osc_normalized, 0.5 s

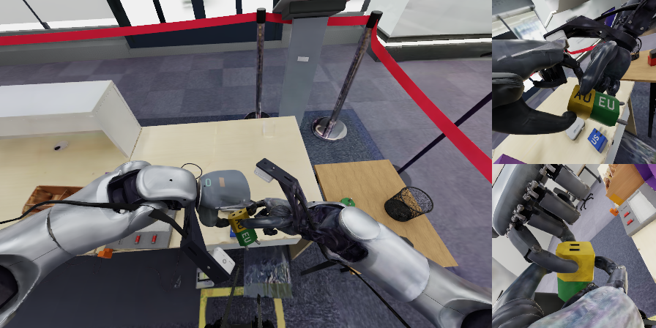R 365 -17 224, -34 93 -16, 59 8 -81, 41, tips 72 93 129, 61 146 131, 38 110 68, 21 117 74, -1 120 70. L 368 -7 231, -1 -17 -99, -33 93 -16, 44, tips 54 -92 137, 44 -153 138, 17 -116 74, -1 -125 83, -22 -128 77. Camera 227 -33 638, 58 1 -82, -3 -100 -3

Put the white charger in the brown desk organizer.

[0.002, -0.003, -0.006, 0.000, 0.000, 0.000, -0.24, 0.000, -0.117, 0.024, 0.006, 0.033, 0.005, 0.000, 0.000, 0.000, 0.000, 0.000, 0.000, 0.000, 0.000, 0.000, 0.000, 0.000, -0.003, -0.001, -0.004, -0.001, 0.40, 0.000, 0.000, 0.000, 0.000, 0.000, 0.000, 0.000, 0.000, 0.000, 0.000, 0.000, 0.000, 0.000, 0.000, 0.000]
